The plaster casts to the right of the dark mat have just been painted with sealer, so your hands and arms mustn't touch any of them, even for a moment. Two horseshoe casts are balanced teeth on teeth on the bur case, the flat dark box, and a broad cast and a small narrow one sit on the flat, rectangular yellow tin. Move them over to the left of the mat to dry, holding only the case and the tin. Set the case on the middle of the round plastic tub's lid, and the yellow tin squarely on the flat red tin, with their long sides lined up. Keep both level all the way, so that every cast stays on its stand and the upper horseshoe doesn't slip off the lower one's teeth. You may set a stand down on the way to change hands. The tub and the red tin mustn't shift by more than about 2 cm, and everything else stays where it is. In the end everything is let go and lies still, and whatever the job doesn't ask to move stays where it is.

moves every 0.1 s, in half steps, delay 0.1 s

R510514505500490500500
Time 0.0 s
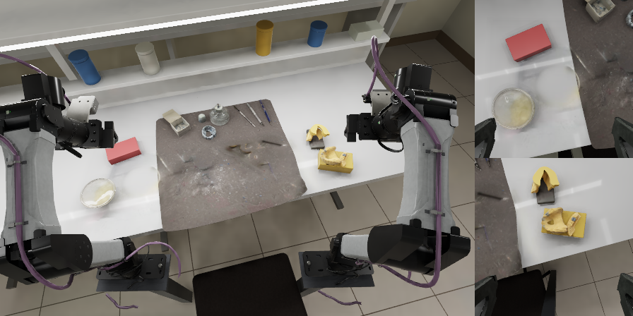C558 R585640359498589545600502500090 L407642355495587549600501508090

R520528509500482500500
R540560522500460500500
R553580536503440500500
R561598547506422500500
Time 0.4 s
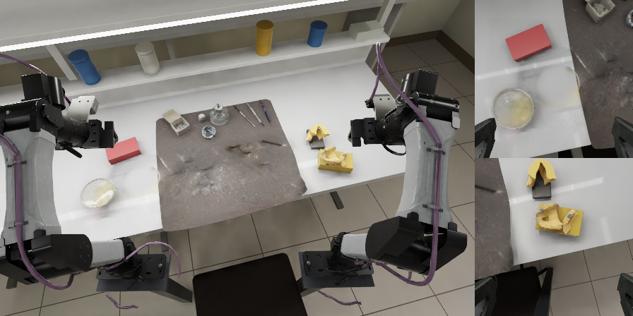C558 R591646359495591542600502507090 L407642355495587549600501508090

R561604556511408500500
R559602557516402502500
R559600557518400502500
R555606553518400502500
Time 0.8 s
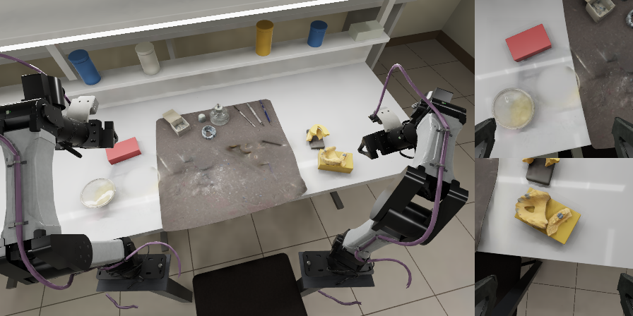C558 R604666365478592534591506541090 L407642355495587549600501508090

R555604555520402501500
R537600548520402501500
R520598539518404502500
R494578522515414505500
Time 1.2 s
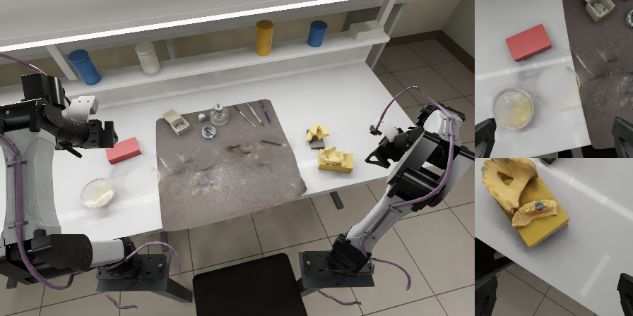C558 R616686373465591524564505577090 L407642355495587549600501508090

R478560512511426506500
R466538502507442510500
R460528499504456510500
R465516495501472510500
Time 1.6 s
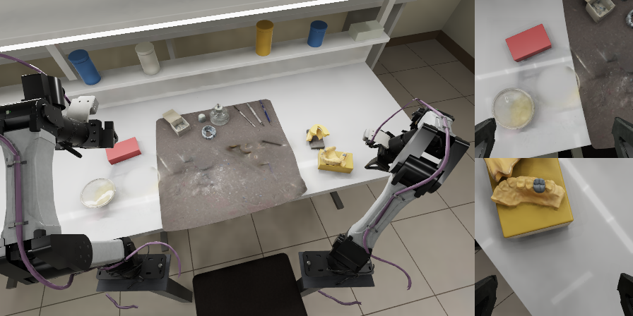C558 R616698377459590515532499595090 L407642355495587549600501508090

R472506491497484511500
R476502489495492510500
R478502488494494511500
R476500489494496511500
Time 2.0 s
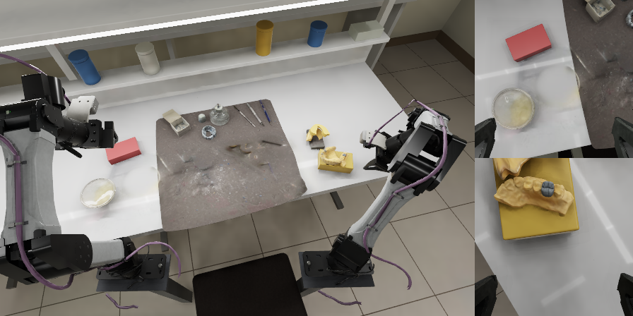C558 R615699377458590514526497596090 L407642355495587549600501508090

R478500488493496513500
R480500491494498511500
R485498495495500510500
R490496498
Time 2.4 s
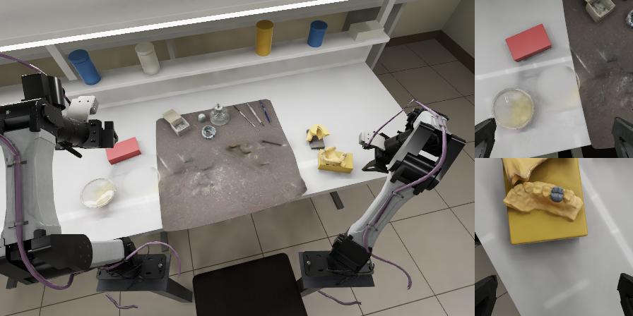C558 R614699376455589511525501597090 L407642355495587549600501508090

R494496500
hold
hold
hold
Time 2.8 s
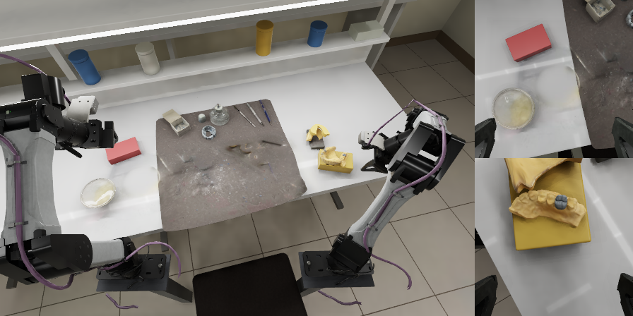C558 R613699376453588511525502597090 L407642355495587549600501508090

hold
R494512508500496497500
R488522517500492497500
R478538518500488497500
R476548515501486499500
R479548509503488497500
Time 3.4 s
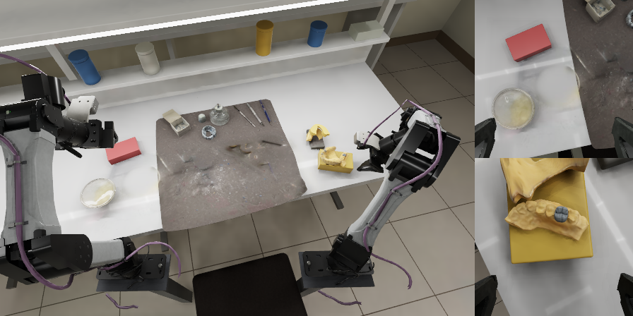C558 R609702378452587507520503598090 L407642355495587549600501508090

R479546504503488497500
R480544499503492497500
R480540499504494496500
R489530500
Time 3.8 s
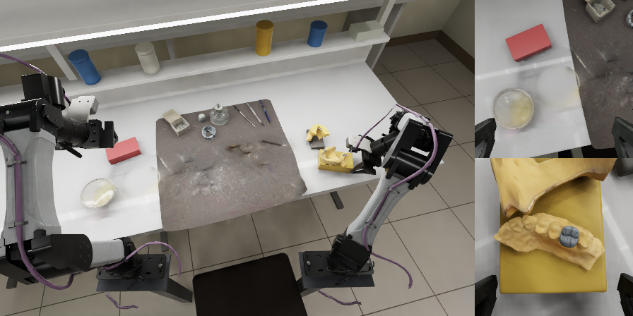C558 R605708377451587505515503599090 L407642355495587549600501508090

R497516503504500496500
R507506507506500495500
R507504504
R504502502
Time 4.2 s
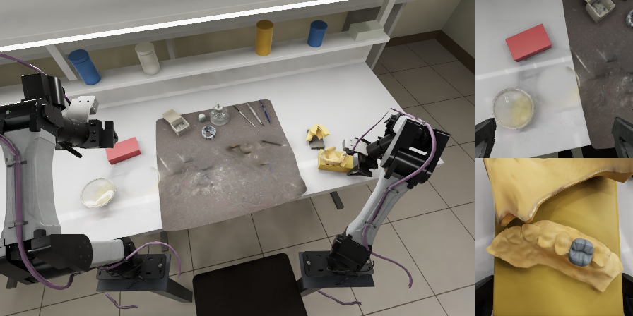C558 R603710378452587505514502599090 L407642355495587549600501508090

R503502500
hold
R504498502
R504496502
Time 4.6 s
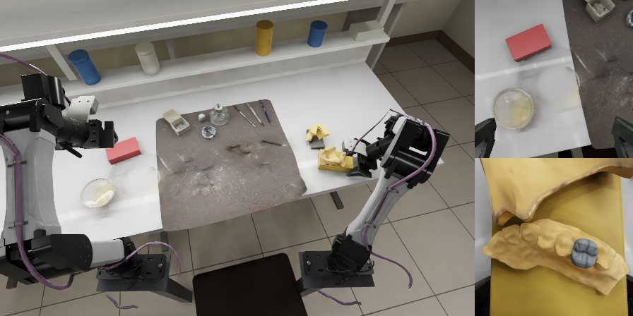C558 R603711377452587505514502599090 L407642355495587549600501508090

R504494502
R503494500
R503494500
R503494500
R503494500
R503496500
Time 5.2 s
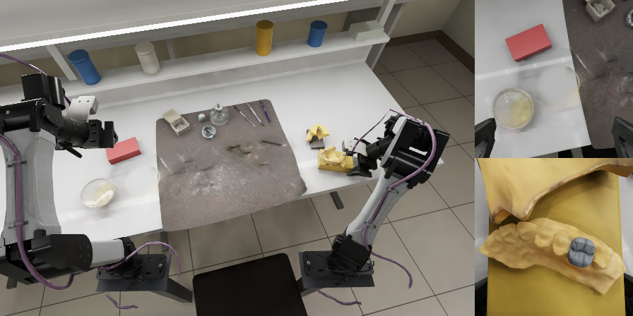C558 R604711378452588506514501599090 L407642355495587549600501508090

hold
hold
hold
hold
R501500499499502501460
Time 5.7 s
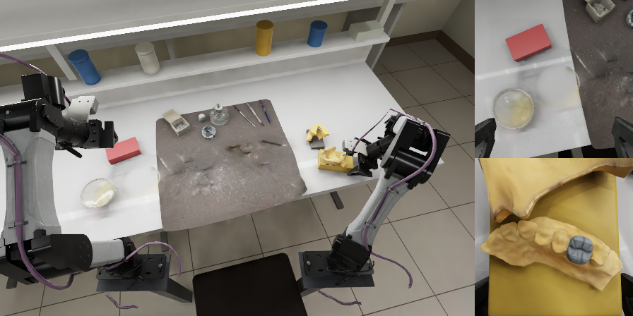C558 R604711378453588506514501599090 L407642355495587549600501508090

R500500500499502501460
R500500500499500501460
R500500500499500501460
R500500500499500501460
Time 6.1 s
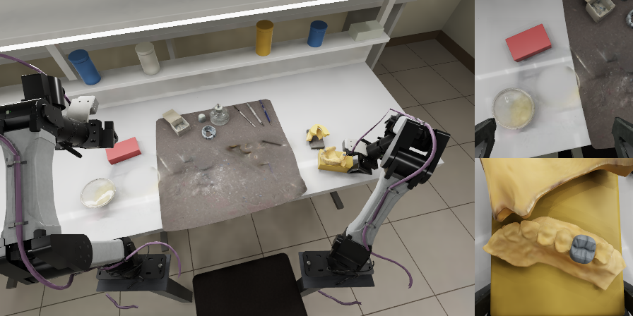C558 R604711378453588506514501599070 L407642355495587549600501508090

R500500500500500500460
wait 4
R500488500
R500474500
R489454500499502501490
R476436498
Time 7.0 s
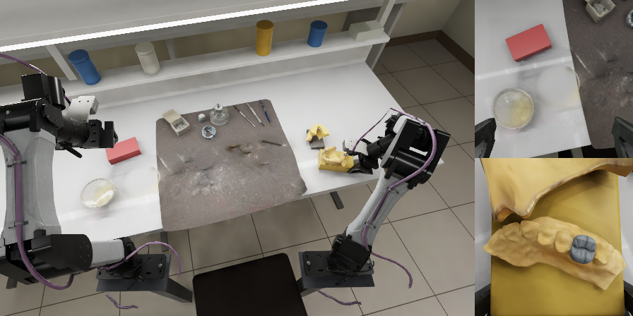C558 R605710377454589505514502599070 L407642355495587549600501508090

R449428498501516504490
R428426499504530504490
R393440497505542506490
R371456503505548509490
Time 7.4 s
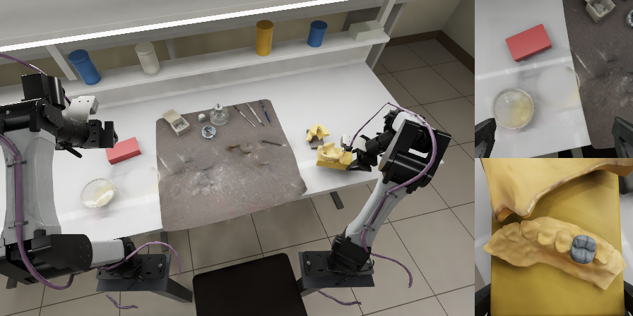C558 R598702375457590507521503598070 L407642355495587549600501508090

R361472513510554510490
R361480524512558510490
R365482531515562510490
R369480539517566509490
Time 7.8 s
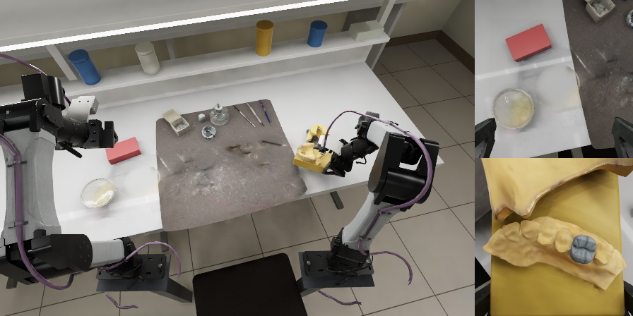C558 R576700370460591512541506591070 L407642355495587549600501508090

R373480543518568508490
R374480544520570506490
R375478549521572508490
R375474551522572509490
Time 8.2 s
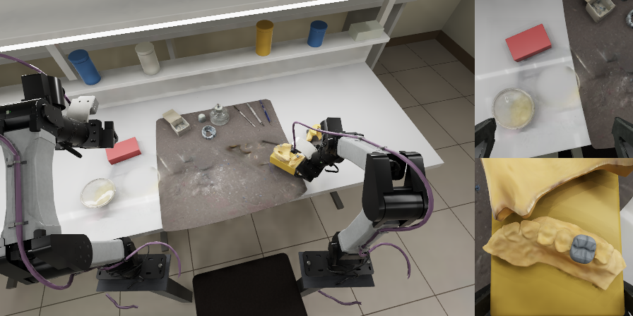C558 R553701367466592520562506578070 L407642355495587549600501508090

R374470553525574509490
R374466553525576509490
R371466553527576511490
R370468557525576512490
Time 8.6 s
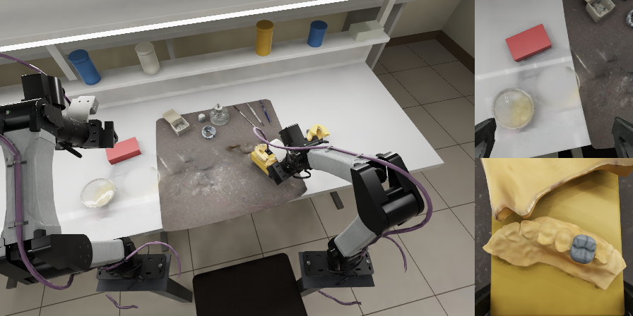C558 R533702365477593528581502559070 L407642355495587549600501508090

R365468561528572512490
R364470557526568514490
R373478549524566511490
R383486542522566509490
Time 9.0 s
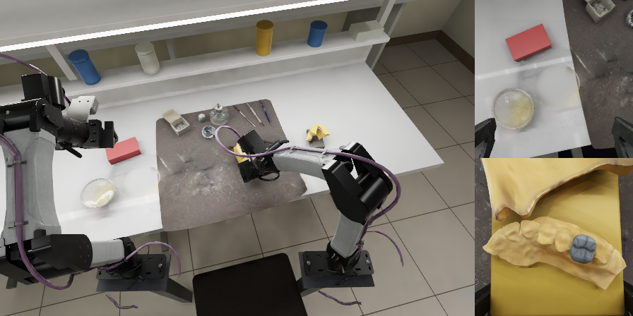C558 R511701366486592536593500536070 L407642355495587549600501508090

R417492537521560508490
R449494534521554508490
R479500533520540506490
R489504538521528505490
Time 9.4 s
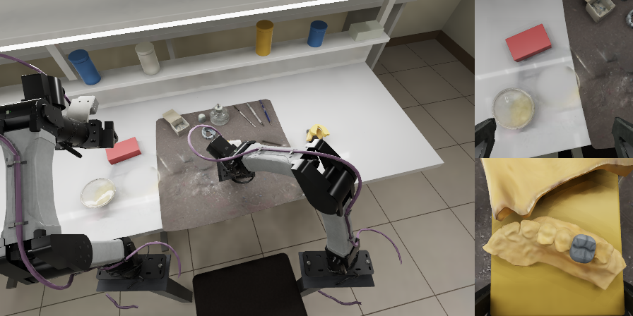C558 R497704366496592539599500512070 L407642355495587549600501508090

R489500541523518503490
R486492541521512505490
R483484541522510506490
R482478542522508506490
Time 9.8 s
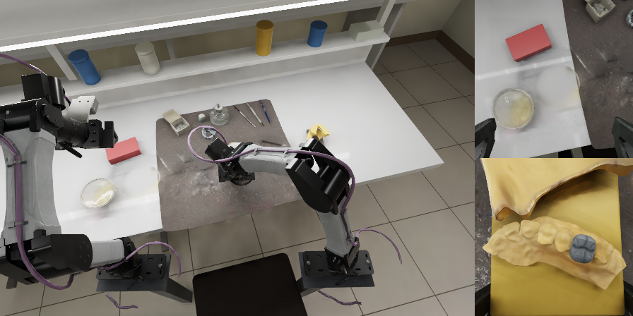C558 R498706366499592538600498507070 L407642355495587549600501508090

R482478542524506505490
R482478542524506505490
R483482538521504505490
R484484529517504506490
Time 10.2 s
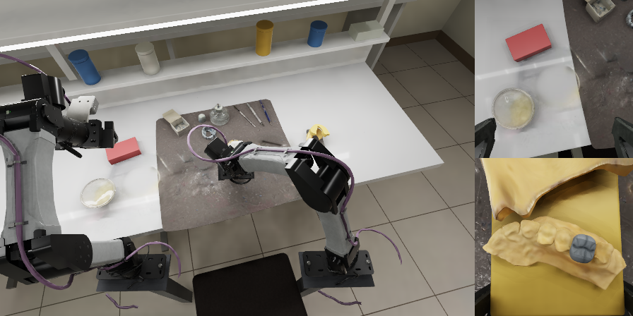C558 R498705368500590543600498505070 L407642355495587549600501508090

R487488521513502505490
R490492512508500506490
R494496505
hold
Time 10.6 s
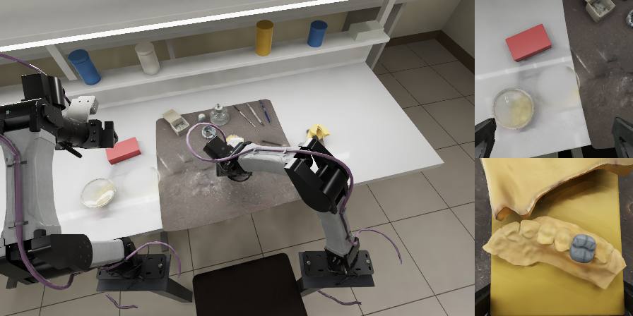C558 R496703371498588548600501504070 L407642355495587549600501508090

R502502496
R503504494
R504504493
R504504493
R504504493
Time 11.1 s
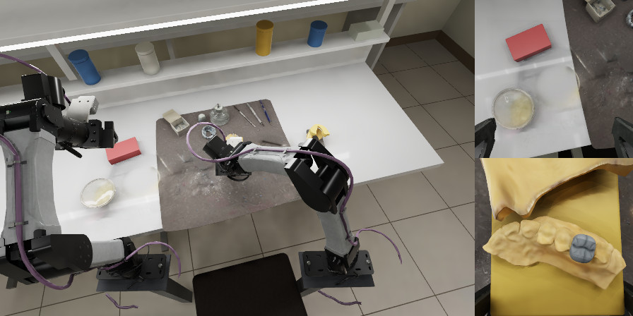C558 R496704371497588548600501504070 L407642355495587549600501508090

R502502496
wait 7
R499510499
R499522499
R499530499
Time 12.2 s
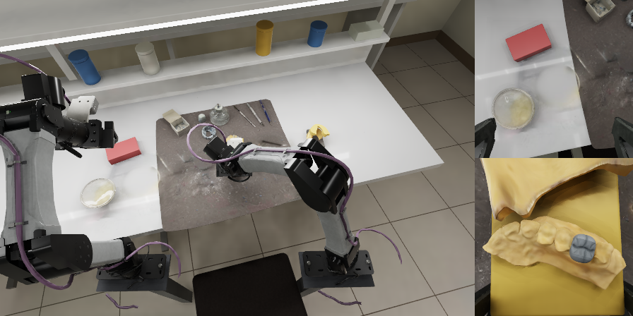C558 R496705371497588548600501504070 L407642355495587549600501508090

R497536500
R496536501
R496538501
R500532500
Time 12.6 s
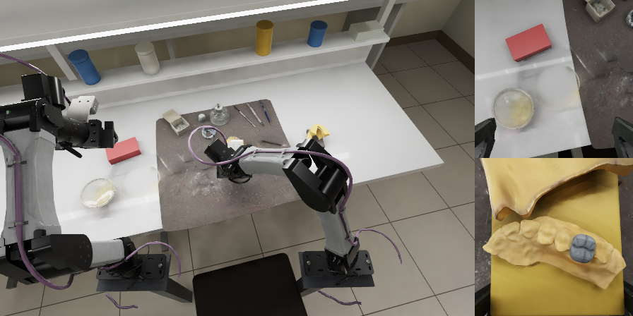C558 R496707371497587548600502504070 L407642355495587549600501508090

R500526500
R500520500
R500520500
R500520500
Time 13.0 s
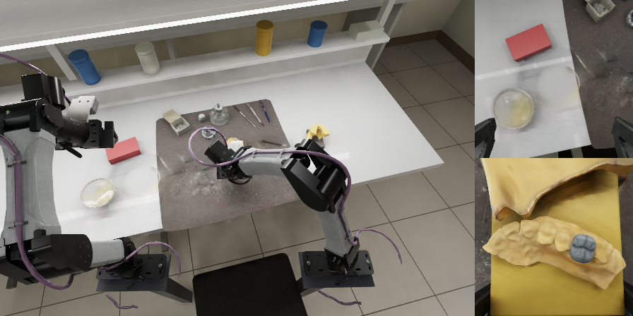C558 R496708371496587548600502504070 L407642355495587549600501508090

R501520499
R501518499
R501512499
R500506500
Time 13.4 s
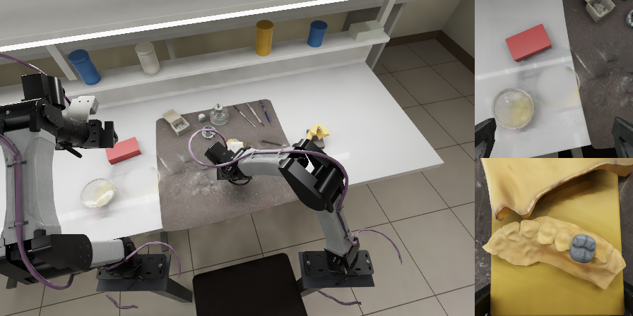C558 R496710371497588548600501504070 L407642355495587549600501508090

hold
hold
hold
R501500499499502499521
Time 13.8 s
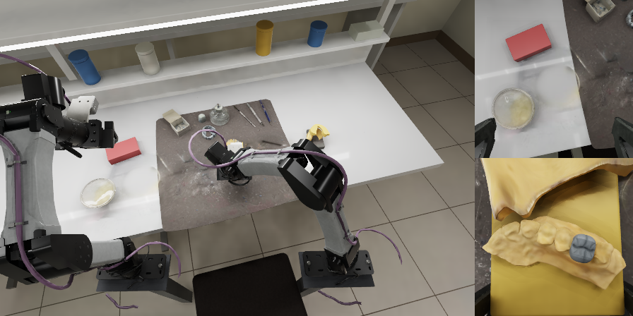C558 R496710371497588548600501504070 L407642355495587549600501508090

R501498499499502499521
R501494499499500499519
R503492494
R505482479 L517510501
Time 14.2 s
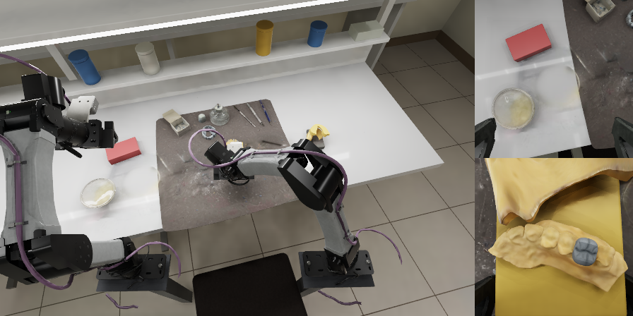C558 R495710371496587548600502504089 L407642355495587549600501508090

R505472462 L535518500503500500500
R507442444 L574540499506500500500
R512414431 L602550500511498500500
R538412447500504497500 L620556505516492499500
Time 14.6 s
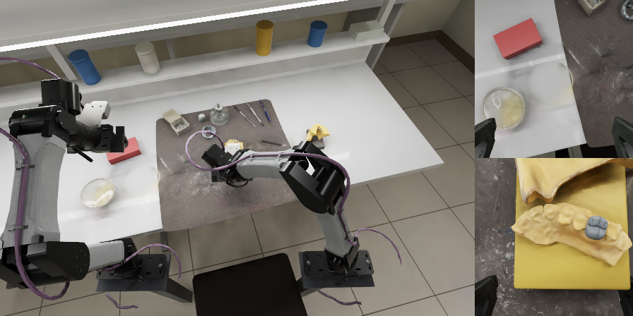C558 R493706367495587549600502506089 L416648354497588547600501504090

R560426465502506496500 L623558514518486499500
R611456492506506492500 L621560521520480498500
R647476510507504490500 L621560523521478496500
R673486529512502489500 L622560525523476495500
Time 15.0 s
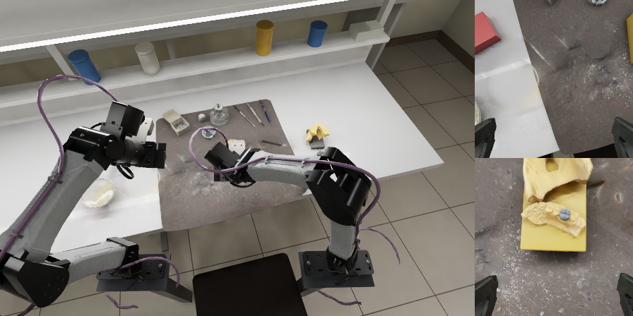C558 R504695363495585552600503505089 L443661352500587550600502497090

R667482543517498495500 L625562528523476495500
R653484546520492498500 L628566528523476495500
R643488547521488499500 L629564526524478494500
R637490547520484501500 L632564527524478494500
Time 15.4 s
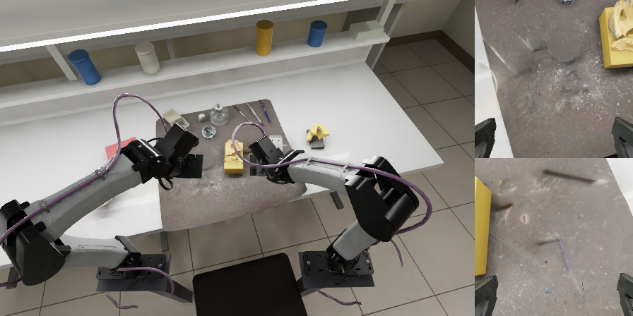C558 R534694370501580560600500500089 L465674353498584555600503499090

R630488548521480502500 L632566527523480492500
R629488549521478502500 L628574531521482494500
R623488549524476502500 L629572538524484491500
R613500553524474502500 L603568548523486489500
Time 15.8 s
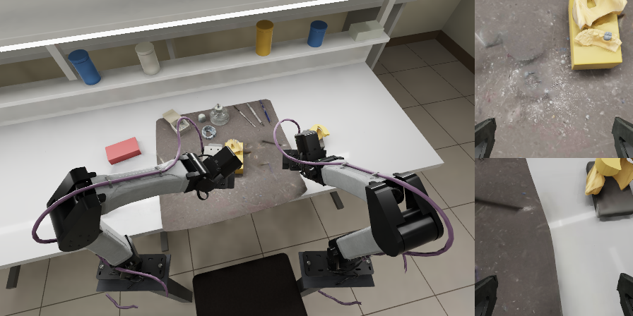C558 R562695377502575566600499498089 L486691354494581558600505502090

R604510558525472501500 L576568555520488489500
R565532560521472502500 L541550552516490491500
R532554558516472502500 L524532546514492492500
R496548545511474503500 L513508537513494493500
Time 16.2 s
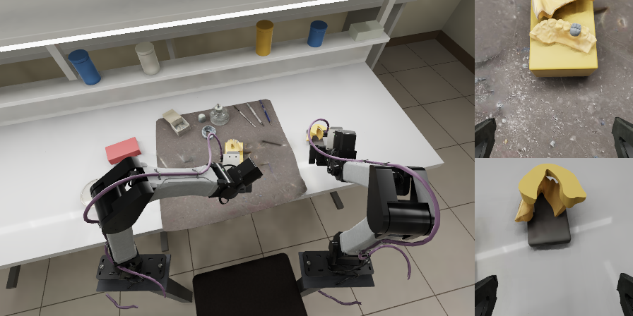C558 R580701385501570572600498500089 L495702358495579561600502505090

R482534536511480506500 L505500526511496498500
R482506528511486506500 L499498517508496500500
R487492521511490506500 L495502513506496503500
R490490512507492504500 L493504510505498506500
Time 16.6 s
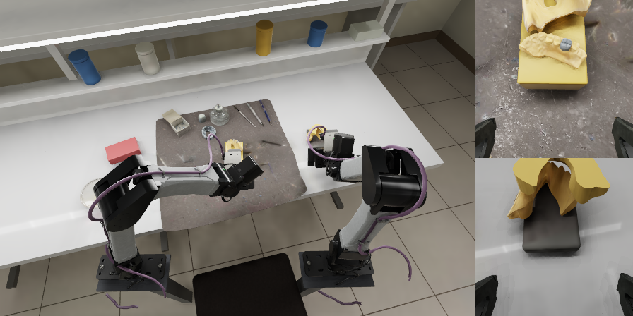C558 R579706389497568573600498506089 L497702361498577564600498506090

R490492507504492504500 L491504508504498507500
R490498504501494504500 L491504505503498506500
R489500502500494506500 L493504504
R491500503500494506500 L496500504
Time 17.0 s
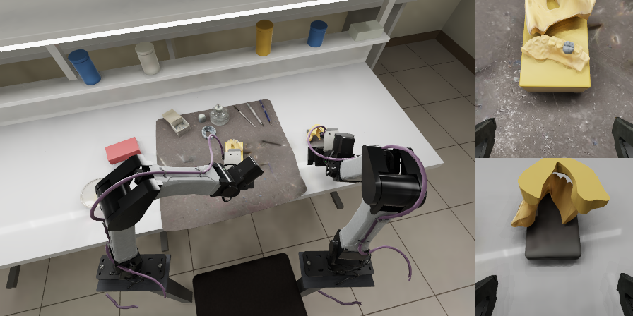C558 R579705390495566575600498508089 L496702362496576565600500507090

R494500500
hold
hold
hold
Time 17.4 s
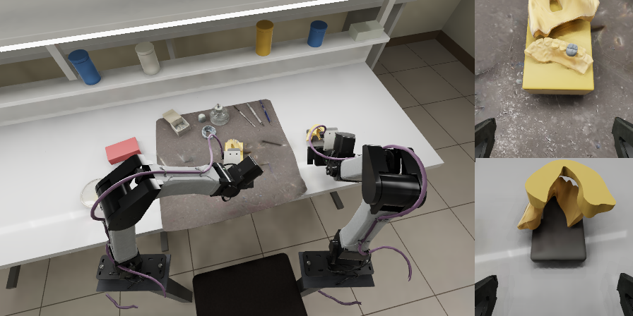C558 R578705390492566575600500510089 L496702362495576565600500507090

R501504499
R501504499
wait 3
R501504510 L507508507
R504508521499504499500 L514514515500504500500
R503514533 L518522527
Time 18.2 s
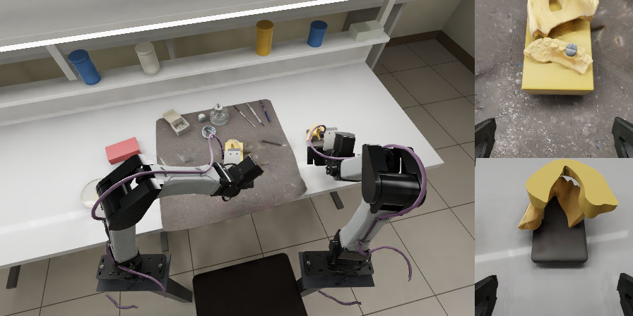C558 R578706391492566575599500510089 L496703362495576565600501507090

R503516535 L520526536500506497500
R502518534 L520524539502506496500
R499516534 L519522537502506493500
R496514531 L517522533502504493500
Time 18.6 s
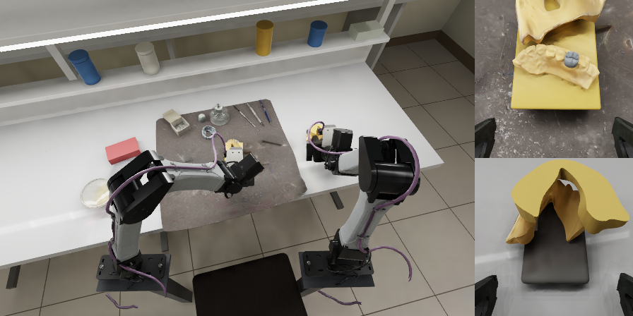C558 R579709396492568573600501510089 L496708367493576565600504506090

R495512530 L516520532500504492500
R495504521 L510518529500504492500
R497498514506502500500 L506516524500504492500
R497494508 L509510516502504493500
